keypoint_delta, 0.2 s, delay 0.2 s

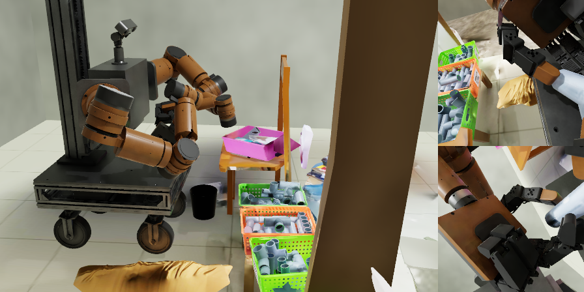R -224 666 1818, 12 16 98, 95 -30 -6, 57, tips -94 -72 150, -108 -132 156, -84 -149 152, -37 -90 42, -19 -109 35. L -232 644 1874, 5 86 -51, -88 -21 -43, 28, tips -95 78 145, -101 121 149, -62 118 142, -36 90 43, -18 109 35. Camera 973, 0 34 94, 100 0 0

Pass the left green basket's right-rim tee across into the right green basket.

R501500508503499501495502501t500500500i500500500m500500500r500500500l500500500 L500500500504501502496499498t500500500i500500500r500500500l500500500
